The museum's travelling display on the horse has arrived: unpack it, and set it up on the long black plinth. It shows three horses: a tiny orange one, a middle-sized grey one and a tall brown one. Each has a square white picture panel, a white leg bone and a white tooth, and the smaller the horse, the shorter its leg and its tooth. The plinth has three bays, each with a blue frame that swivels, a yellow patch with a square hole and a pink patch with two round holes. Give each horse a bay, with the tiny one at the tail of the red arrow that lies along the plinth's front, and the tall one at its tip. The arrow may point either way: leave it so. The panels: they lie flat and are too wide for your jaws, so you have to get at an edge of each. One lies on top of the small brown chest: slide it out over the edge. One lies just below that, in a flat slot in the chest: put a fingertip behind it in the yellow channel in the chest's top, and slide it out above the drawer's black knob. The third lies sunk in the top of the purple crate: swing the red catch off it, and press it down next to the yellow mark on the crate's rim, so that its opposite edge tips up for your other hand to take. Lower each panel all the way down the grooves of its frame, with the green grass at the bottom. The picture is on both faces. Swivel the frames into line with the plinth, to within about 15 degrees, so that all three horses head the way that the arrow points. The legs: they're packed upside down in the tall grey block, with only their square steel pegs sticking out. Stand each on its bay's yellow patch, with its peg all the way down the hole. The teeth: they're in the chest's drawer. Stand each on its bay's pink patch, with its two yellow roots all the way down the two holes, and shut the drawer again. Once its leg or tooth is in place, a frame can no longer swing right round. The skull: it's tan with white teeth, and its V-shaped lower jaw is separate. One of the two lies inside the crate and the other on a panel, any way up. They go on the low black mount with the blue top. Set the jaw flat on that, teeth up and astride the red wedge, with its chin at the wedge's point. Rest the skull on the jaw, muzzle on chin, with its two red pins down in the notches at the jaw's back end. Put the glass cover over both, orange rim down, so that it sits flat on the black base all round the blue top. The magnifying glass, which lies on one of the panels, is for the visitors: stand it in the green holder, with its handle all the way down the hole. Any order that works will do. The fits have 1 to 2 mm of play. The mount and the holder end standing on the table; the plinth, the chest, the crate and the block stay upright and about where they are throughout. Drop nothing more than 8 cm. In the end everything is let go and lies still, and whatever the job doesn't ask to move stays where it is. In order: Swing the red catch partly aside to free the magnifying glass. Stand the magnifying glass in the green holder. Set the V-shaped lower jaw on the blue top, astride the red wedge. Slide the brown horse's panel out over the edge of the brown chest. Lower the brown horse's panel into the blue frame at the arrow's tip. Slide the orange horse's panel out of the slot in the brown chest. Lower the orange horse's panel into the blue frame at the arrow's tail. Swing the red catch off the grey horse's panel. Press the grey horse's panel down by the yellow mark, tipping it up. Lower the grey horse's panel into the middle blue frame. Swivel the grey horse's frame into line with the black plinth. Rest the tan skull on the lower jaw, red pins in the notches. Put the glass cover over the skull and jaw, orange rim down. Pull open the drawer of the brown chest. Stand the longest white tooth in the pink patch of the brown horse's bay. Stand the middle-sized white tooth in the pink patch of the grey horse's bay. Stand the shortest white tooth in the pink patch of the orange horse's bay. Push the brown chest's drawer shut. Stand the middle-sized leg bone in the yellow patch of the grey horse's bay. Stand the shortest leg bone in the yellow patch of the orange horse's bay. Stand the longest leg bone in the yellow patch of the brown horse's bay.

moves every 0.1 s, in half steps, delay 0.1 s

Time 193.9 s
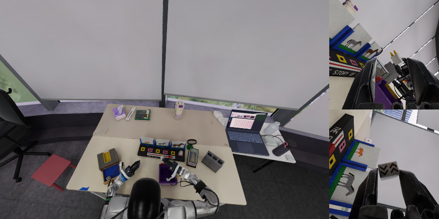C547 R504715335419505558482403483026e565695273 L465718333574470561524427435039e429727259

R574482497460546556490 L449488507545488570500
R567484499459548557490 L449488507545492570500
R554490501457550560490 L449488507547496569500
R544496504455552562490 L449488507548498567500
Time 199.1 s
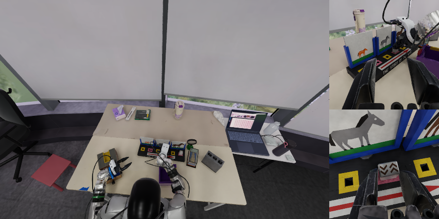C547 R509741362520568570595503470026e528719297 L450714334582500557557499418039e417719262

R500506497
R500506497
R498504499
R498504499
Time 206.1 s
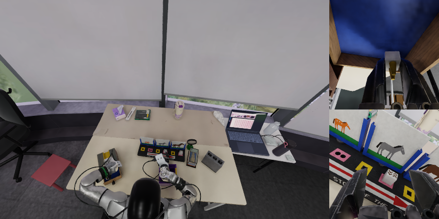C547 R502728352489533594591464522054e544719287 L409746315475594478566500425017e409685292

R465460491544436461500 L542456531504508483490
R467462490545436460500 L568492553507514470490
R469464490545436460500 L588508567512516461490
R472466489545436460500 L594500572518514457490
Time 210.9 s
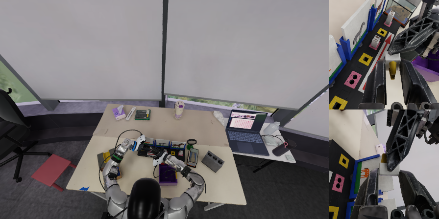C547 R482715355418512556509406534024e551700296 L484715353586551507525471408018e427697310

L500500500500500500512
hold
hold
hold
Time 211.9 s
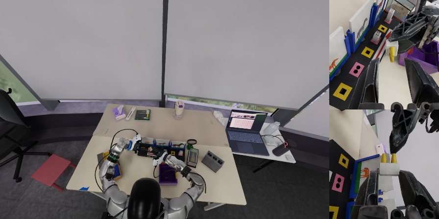C547 R482715355418512556509406534024e552700296 L476712353585552507525471408031e423694308

R528506489502490476490 L442492503504480493500
R548512481505482454490 L425508505506466487500
R557518473507476440490 L406508509508454481500
R559522474507478427490 L393504511513448479500
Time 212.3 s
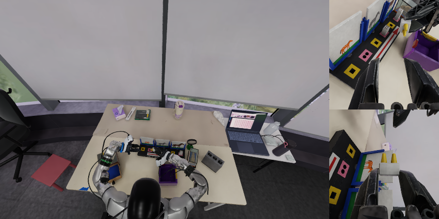C547 R487715353418522552495405532024e554696295 L465712353585549517535469412031e417695302

R554526477506480421490 L393498514515448479500
R537530487510484417490 L412490514516458482500
R527534496514488415490 L429488513513466488500
R509538511520496415490 L458488509509480492500
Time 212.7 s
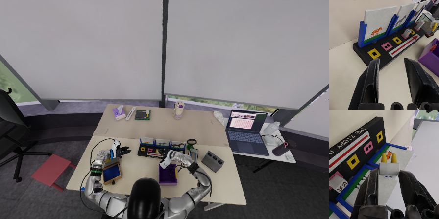C547 R496718349433560544443420520024e556685295 L445717354580538547559467426031e410700288

R499538523524502416490e458504546 L480490504505492497500
R482540537528508421490e438516557 L493492502
R476536550534512426490 L494498500
R464536561536514433490 L496498499
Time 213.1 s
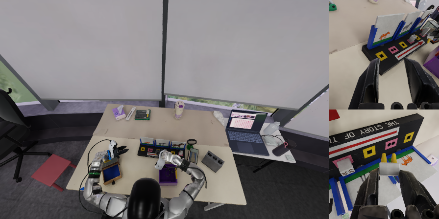C547 R492726352466579551411455509024e547685303 L442715355578534553562467429031e409701286

R464544567538518437490 L496498499
R460544571537520445490
R464542577538522449490
R482540561531518463490
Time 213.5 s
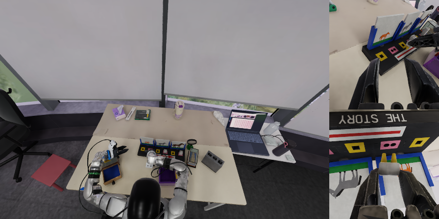C547 R480734360496574567401487507024e527690312 L441715355578534553562468429031e409701286

R501538545522514477490
R517522530513510488490
R510508516508504494490
R509500511505502497490
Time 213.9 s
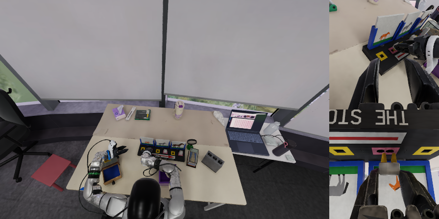C547 R478740366508567574401498512024e514694312 L441715355578534553562468429031e409701286

R505500507
R506500505
R506500505
R503500503
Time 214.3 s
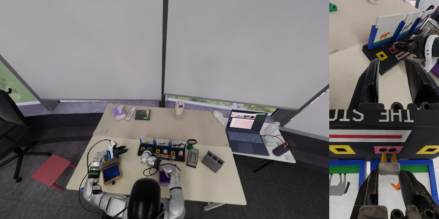C547 R478740367509566575401499513024e514694312 L441715355578534553562468429031e409701286

hold
hold
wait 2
R498502499500502497490
R498506499498502496490
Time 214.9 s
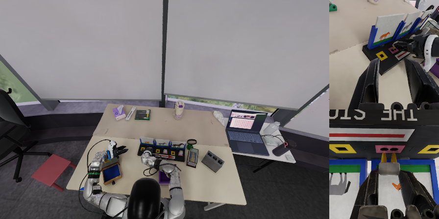C547 R479740367510565576401500513024e513694312 L441715355578534553562468429031e409701286

R501510498
R504514498
R501518498
R500516500
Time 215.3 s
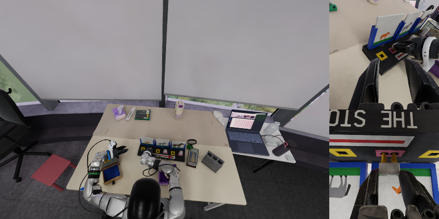C547 R479742367512565575401501514024e512695311 L441715355578534553562468429031e409701286

R500516503
R500518503
R499512502
R502506501
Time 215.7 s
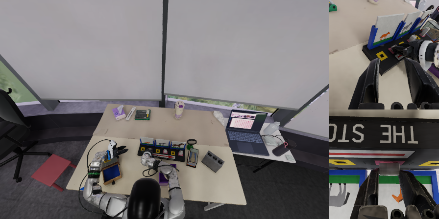C547 R479745367511565575401501514024e511697310 L441715355578534553562468429031e409701286

R501504498
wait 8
R501502498498500499531 L500514484503490503500
R501502498498500499531 L500530466506480505500
R497484482498500499525 L505538439513470509500
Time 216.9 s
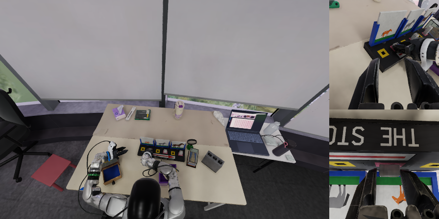C547 R479746367512565575401502514038e511697310 L440719353575536556566468432031e409702282

R493462465500500500507 L507536424521462513500
R468448452496500517500 L501524406525460514492
R446444446491498535500 L495510398527462515492
R428446455485500555500 L484508392525464516485
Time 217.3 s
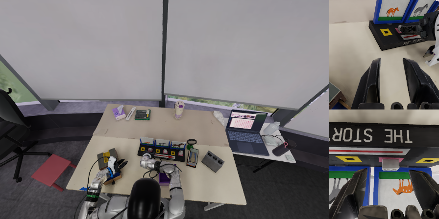C547 R479743362512567574401502514054e514696311 L440729339560537571580473446028e410709261

R419448465481502568500 L482512388523466517488
R417442474479506577500 L476520390521466518488
R422434481481508578500 L473530390519468518493
R431422489482510579500 L464552406517466517500
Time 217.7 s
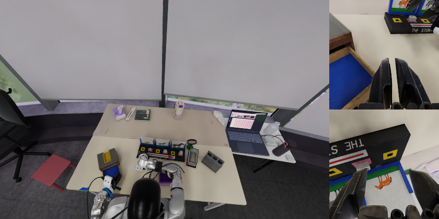C547 R466735354484575564408465519054e518696311 L433733316533532589594487469006e427708232

R439414495484512581500 L454570419515464516500
R453404502487514581500 L453568460510470513496
R464398509488516579500 L454560492505478510500
R480394517489520577500 L461534530502490504500
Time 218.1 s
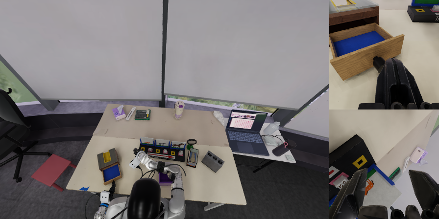C547 R456723353456568559435431531054e519699311 L424743306511524597599498489000e441711228

R492392525489522577500 L461522546496492502500
R509392529490526576500 L462522554490494499500
R523394535492528574500 L463522555490494497500
R538400535494530571500 L466522552490494494500
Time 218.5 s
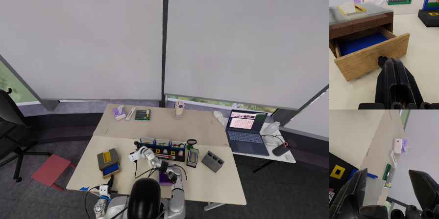C547 R456709357441552562470415543054e521702309 L419743316509520598599502490000e436717234

R551406538497530568500 L467522548490494494500
R564414539497532566500 L476522532490496497500
R574420539498534564500e495524488 L483522517490496497500
R587432537499536560494e496526486 L492522501490496497500
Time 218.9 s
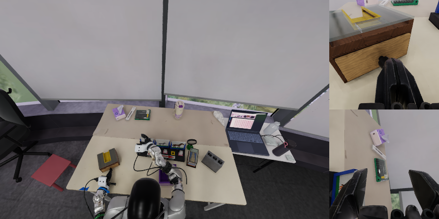C547 R466695366439528574519415549054e523706307 L413743328509520598600502491000e430721243

R596438535500538555494 L497524495491496495500
R607448531501540551500 L509514477491498495500
R611458527500540550500 L517504462490498497500
R615470519500540547500 L525494453491498495500
